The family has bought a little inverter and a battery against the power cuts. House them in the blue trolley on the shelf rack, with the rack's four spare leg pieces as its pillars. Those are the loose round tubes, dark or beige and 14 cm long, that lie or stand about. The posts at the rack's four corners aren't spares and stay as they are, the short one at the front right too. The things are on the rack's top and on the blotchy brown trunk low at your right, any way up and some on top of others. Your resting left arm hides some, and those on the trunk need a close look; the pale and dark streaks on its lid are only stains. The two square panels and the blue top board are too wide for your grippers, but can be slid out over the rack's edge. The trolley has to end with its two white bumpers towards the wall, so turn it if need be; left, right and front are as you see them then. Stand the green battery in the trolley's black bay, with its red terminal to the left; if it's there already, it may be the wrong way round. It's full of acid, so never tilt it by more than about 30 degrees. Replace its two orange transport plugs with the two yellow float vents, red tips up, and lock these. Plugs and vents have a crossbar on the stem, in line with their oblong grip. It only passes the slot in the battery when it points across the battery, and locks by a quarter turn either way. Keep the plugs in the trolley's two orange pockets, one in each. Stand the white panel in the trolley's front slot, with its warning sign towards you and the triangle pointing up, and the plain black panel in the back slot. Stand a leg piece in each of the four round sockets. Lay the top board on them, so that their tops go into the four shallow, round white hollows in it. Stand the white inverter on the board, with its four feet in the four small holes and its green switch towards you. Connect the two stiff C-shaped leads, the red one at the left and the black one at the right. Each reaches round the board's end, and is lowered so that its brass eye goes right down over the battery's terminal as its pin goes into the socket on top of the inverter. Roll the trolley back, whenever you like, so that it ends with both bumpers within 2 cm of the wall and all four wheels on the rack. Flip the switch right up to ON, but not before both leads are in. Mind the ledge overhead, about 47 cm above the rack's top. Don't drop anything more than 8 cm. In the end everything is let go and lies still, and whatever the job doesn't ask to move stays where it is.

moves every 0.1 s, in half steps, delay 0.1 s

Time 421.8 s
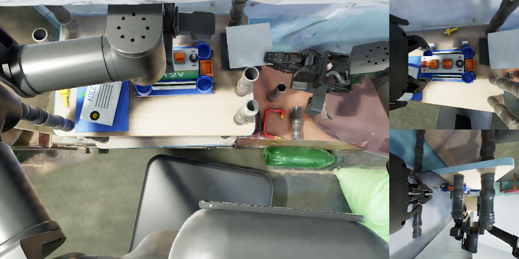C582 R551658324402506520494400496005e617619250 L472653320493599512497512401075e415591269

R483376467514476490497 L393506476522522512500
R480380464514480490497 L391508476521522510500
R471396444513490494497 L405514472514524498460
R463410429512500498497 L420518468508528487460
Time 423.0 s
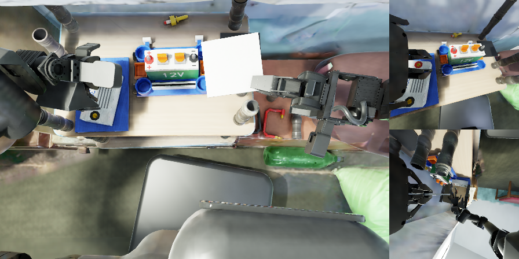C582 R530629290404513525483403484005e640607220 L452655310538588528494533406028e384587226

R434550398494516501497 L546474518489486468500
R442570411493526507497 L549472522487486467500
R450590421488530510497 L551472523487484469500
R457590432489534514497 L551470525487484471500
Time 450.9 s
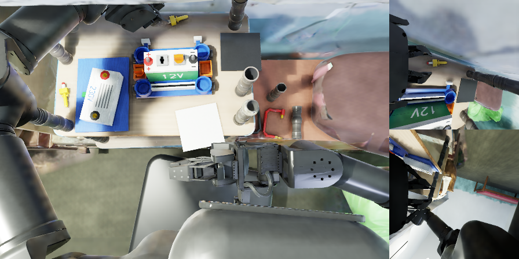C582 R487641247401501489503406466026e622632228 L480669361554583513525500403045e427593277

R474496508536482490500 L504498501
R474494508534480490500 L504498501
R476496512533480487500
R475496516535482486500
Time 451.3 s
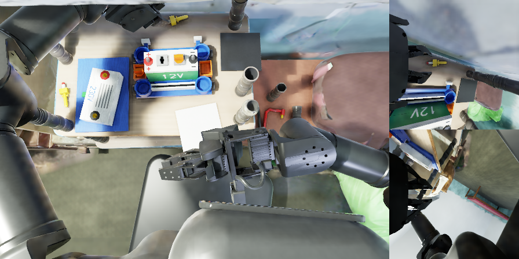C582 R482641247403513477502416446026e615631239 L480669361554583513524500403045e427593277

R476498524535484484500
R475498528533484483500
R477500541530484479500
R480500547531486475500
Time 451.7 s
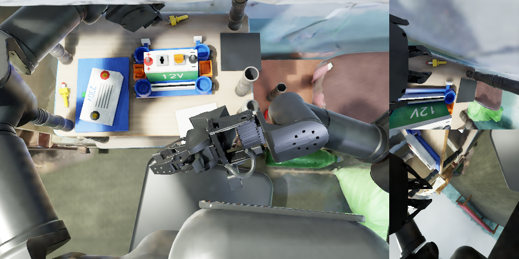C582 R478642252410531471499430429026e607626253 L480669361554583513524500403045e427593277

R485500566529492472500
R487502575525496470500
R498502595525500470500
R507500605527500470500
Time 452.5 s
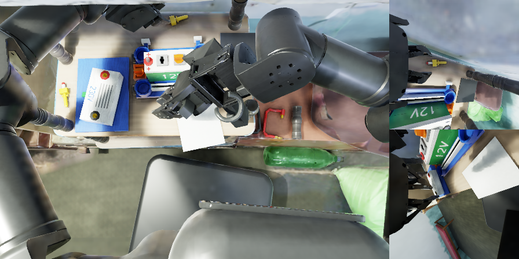C582 R482643289429570490480467408026e594602272 L480669361554583513524500403045e427593277

R547492609533500487500
R552492612533502487500
R546494589526502490500
R533494566519500495500
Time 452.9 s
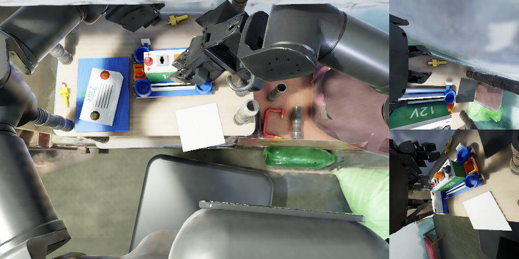C582 R491642310435576507478490403026e596595273 L480669361554583513524500403045e427593277

R525498547515500496500
R522498540513500496500
R515498529509500497500
R512498522507500497500
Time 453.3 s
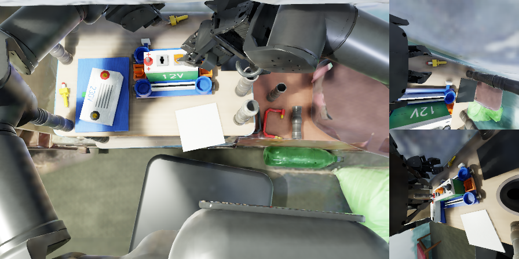C582 R495641318437576513479499402026e598592273 L480669361554583513524500403045e427593277

R508500512
R503498507
hold
hold
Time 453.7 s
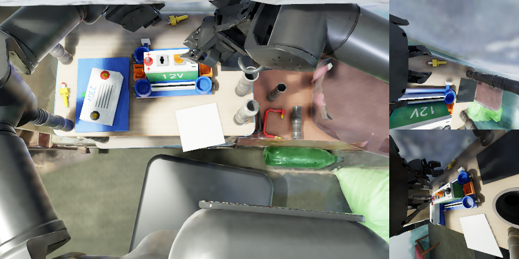C582 R496641319437577514479500402026e598591273 L480669361554583513524500403045e427593277

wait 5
R489516502
R481530505
R484530501
R489526502
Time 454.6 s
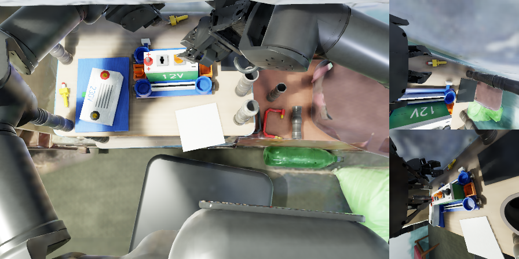C582 R494645320437577514479501402026e596593274 L480669361554583513524500403045e427593277

R491522505
R490524500
R492518499
R494514501
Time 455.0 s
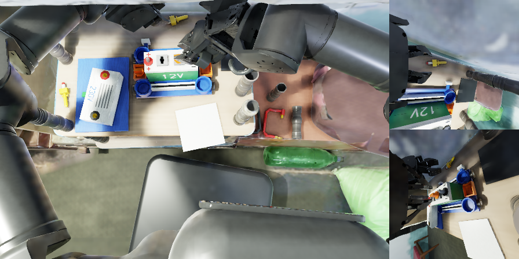C582 R492648320437577514479501402026e594594274 L480669361554583513524500403045e427593277

R496514501
R494516499
R494518499
R494512501
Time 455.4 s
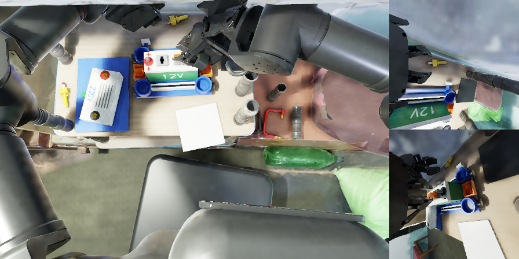C582 R491651321437577514479501402026e593595274 L480669361554583513524500403045e427593277

R498508500
hold
R500502500500500502474
R500502500500500500474
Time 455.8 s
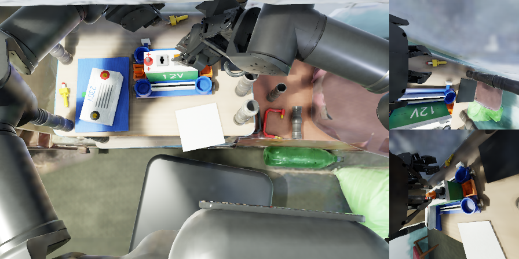C582 R490651321437576514479501402016e593596274 L480669361554583513524500403045e427593277

R502504498500500500485
R502502500500502500494
R502502500500502500494
R502502500500500500494
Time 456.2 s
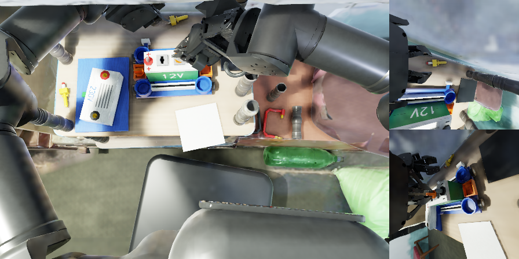C582 R490651321437576514479501402007e593596274 L480669361554583513524500403045e427593277

hold
hold
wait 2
R502502500500516500494
R502502500500534500494
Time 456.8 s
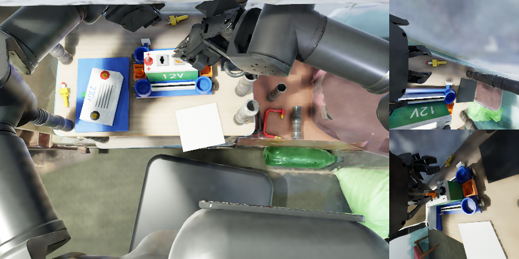C582 R490651321437576518474501403007e592598274 L480669361554583513524500403045e427593277

R500502498498540500494
R498502498498538502494
R498502498498538502494
R498502498498538502494
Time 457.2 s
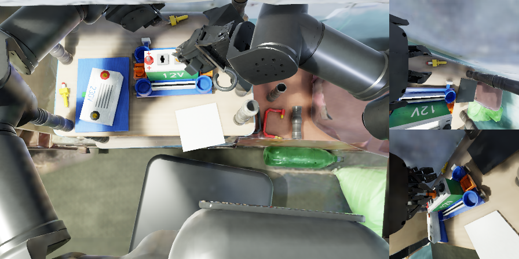C582 R491651322445576535447501415007e590605272 L480669361554583513524500403045e427593277

R498502498498538502494
R498502498498538502494
R498502498498540502494e487524494
R498502498498540502494e487520494
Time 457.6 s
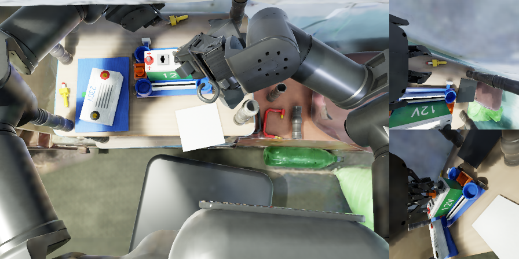C582 R491651322457576549425501434007e587612270 L480669361554583513524500403045e427593277

R498502498498538502494
R497502495498538502494
R497502495498538502494
R497502495500538502494
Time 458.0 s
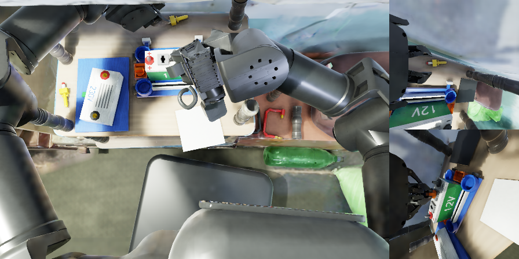C582 R492651322473576559409501458007e583617269 L480669361554583513524500403045e427593277

R496502497500540502494e474514496
R497502495498540502494e473506502
R497502495498538502494
R496502497498538502494
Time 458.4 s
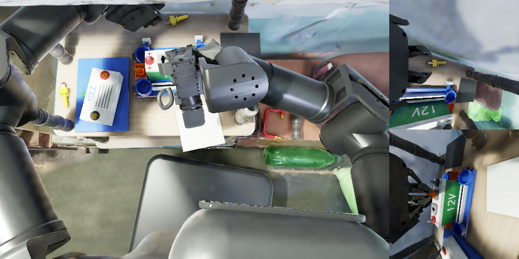C582 R492651322490576565401500486007e578620268 L480669361554583513524500403045e427593277

R494502497498522502494
R494502497e495490505
R496502499e503488507
R496502499
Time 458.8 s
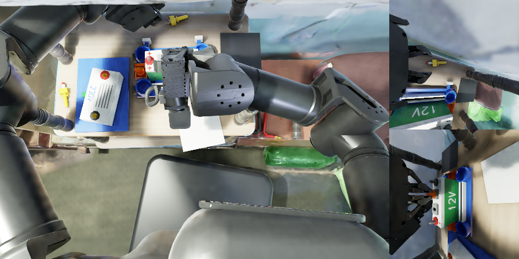C582 R492651322497576565400499496007e574621268 L480669361554583513524500403045e427593277

R496502497
R496502497
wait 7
R499476496
R499450494502496502494
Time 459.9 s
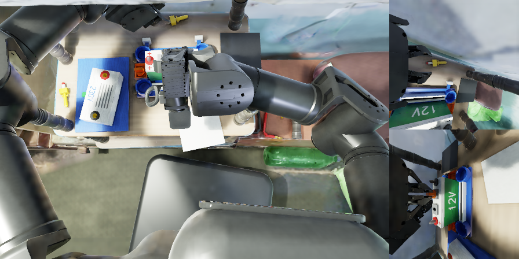C582 R492651321497577564400500495007e577619269 L480669361554583513524500403045e427593277

R508430475506484511494e552462515
R519424459511474520494e590462507
R532430453513468520494
R529436448511466520494
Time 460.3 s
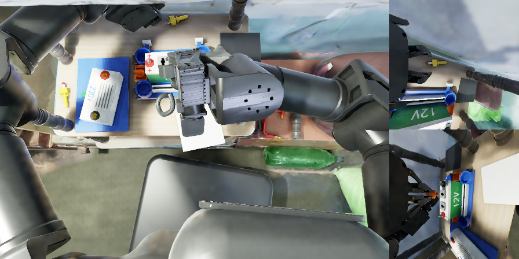C582 R495640313478573564403490478007e588615269 L480669361554583513524500403045e427593277

R532440453511466518494
R532446453510466516494
R534452457510466514494
R533456463510466512494
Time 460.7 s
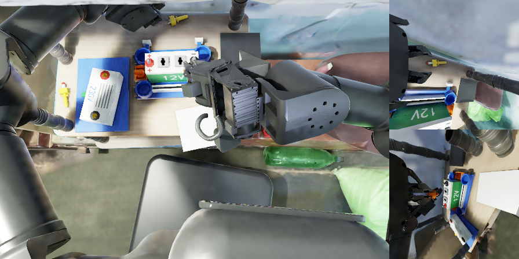C582 R500631303453566559414480453007e605611263 L480669361554583513524500403045e427593277

R536466469511466510494
R537472474511466508494
R538484482510466502494
R537490486510464500494
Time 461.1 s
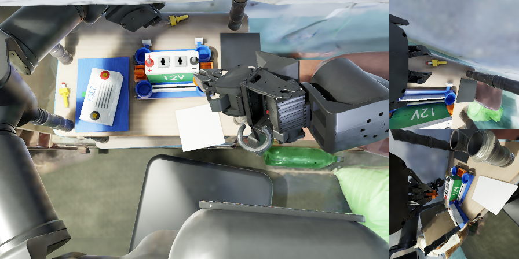C582 R506627296435561546431479431007e619607256 L480669361554583513524500403045e427593277

R536496494512466498494
R537500498513468496494
R533504497511466496494
R532504501511466496494
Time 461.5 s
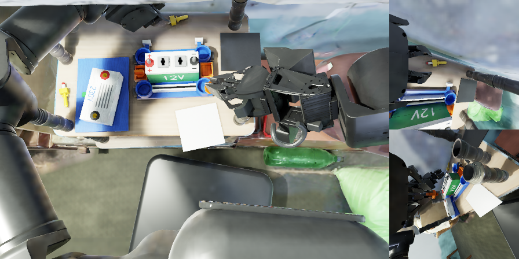C582 R512629293426559530453485413007e626603250 L480669361554583513524500403045e427593277

R530508505513466496494
R528510505513466496494
R523516508513466494494
R518522513513466492494
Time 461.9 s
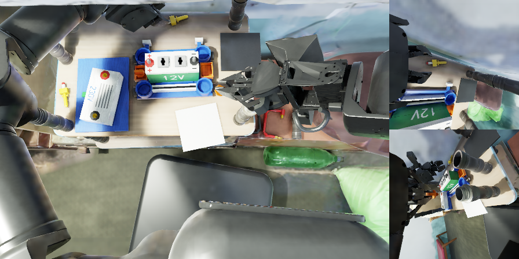C582 R517632293422560514477493403007e628601248 L480669361554583513524500403045e427593277

R505540531511472484494
R496552550508476475494
R480560561505480468494
R474566571504484466494
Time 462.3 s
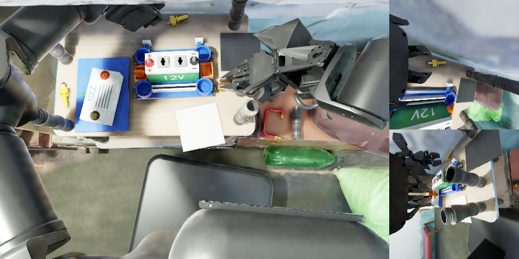C582 R518644301431572504495500400007e621601255 L480669361554583513524500403045e427593277

R465568573502488464494
R466570580502490462494
R469554566501492470494
R477540553502496476494
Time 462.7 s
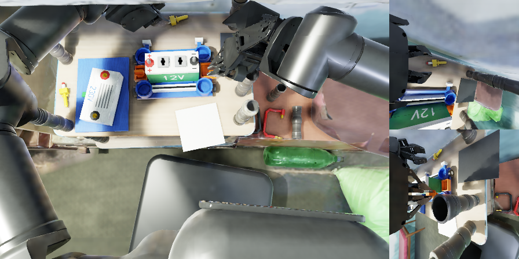C582 R512658314450587498503499400007e604598269 L480669361554583513524500403045e427593277

R485528540503498482494
R486520534502498486494
R489512527502498490494
R488506520503498492494
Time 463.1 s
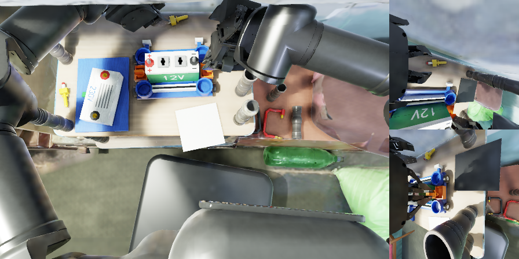C582 R510664320460592497504499400007e594596274 L480669361554583513524500403045e427593277

R492500513
R495494507
R497492506
R497492506
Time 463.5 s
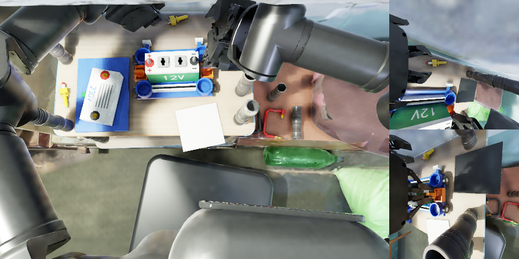C582 R509665321462592498504499400007e591595275 L480669361554583513524500403045e427593277

R497492506
R497492506
R497494504
R497496504
R498496502
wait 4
